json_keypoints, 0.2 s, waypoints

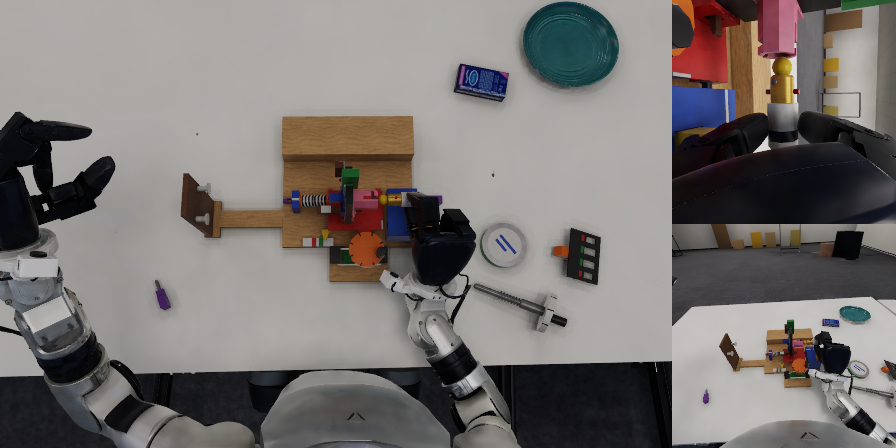R 345 -87 126, 89 37 -28, 31 -1 95, 22, tips -19 65 119, -19 102 118, -53 46 56. L 318 263 389, 60 -79 -15, 46 19 87, 30, tips 8 64 124, 13 109 122, 51 52 62. Camera 147 23 832, 22 1 -98, 3 -100 0
{"right": {"points": [239.0, -131.7, 159.7, 339.0, -87.2, 106.0, 351.7, -87.5, 145.6], "thumb": [-19.3, 65.4, 118.8], "index": [-19.4, 102.2, 118.5], "middle": [-52.6, 46.4, 55.8]}, "left": {"points": [246.0, 357.5, 406.4, 329.1, 267.6, 410.4, 306.1, 258.2, 367.1], "thumb": [8.1, 64.2, 124.0], "index": [13.3, 109.4, 122.2], "middle": [50.8, 52.1, 61.7]}}

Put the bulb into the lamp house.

{"right": {"points": [239.5, -131.0, 157.5, 341.4, -85.9, 111.2, 349.0, -86.0, 134.5], "thumb": [-19.3, 65.3, 118.7], "index": [-19.6, 102.9, 118.6]}, "left": {"points": [246.0, 357.3, 406.4, 330.3, 267.8, 412.8, 304.9, 257.5, 364.7], "thumb": [8.0, 64.5, 124.0], "index": [13.2, 109.0, 122.1]}}
